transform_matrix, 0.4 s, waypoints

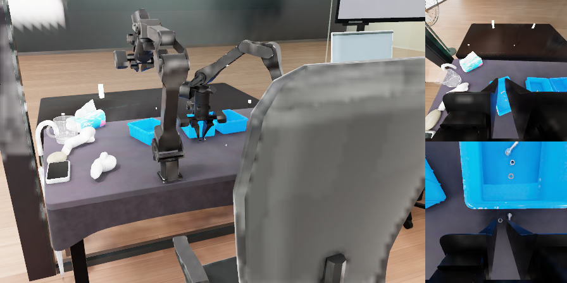R 271 26 22, 19 -2 -98, -9 -100 0, 15. L 354 230 279, 77 0 -64, -1 -100 -1, 12. Camera -1027 516 521, 86 -36 -35, -38 -92 0
right matrix: 0.978 -0.087 0.190 0.271 -0.085 -0.996 -0.019 0.026 0.191 0.003 -0.982 0.022; gripper: 0.015
left matrix: 0.637 -0.009 0.771 0.354 -0.010 -1.000 -0.004 0.230 0.771 -0.006 -0.637 0.279; gripper: 0.012

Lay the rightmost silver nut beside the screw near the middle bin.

right matrix: 0.949 -0.313 0.044 0.208 -0.313 -0.950 0.002 -0.025 0.041 -0.015 -0.999 0.031
left matrix: 0.637 -0.009 0.771 0.354 -0.010 -1.000 -0.004 0.231 0.771 -0.005 -0.637 0.279
